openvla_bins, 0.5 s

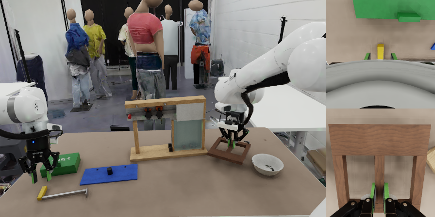R 315 166 977, -1 96 28, -84 -16 52, 17. L -463 268 813, 11 99 1, 98 -11 17, 47. Camera 581, -4 -93 -37

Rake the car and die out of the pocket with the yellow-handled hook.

129 141 134 125 128 128 0 128 128 128 128 128 128 134
